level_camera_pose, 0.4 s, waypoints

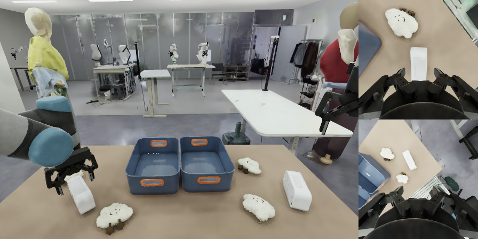R 383 195 352, 0 100 2, 73 2 -68, 85. L -349 432 465, 0 100 -1, -73 -1 -68, 85. Camera 505, 0 38 92, 100 1 0
R596549338500600502573502432085 L413608366500600499427499432085

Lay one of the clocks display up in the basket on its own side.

L413611366500600499427499432081
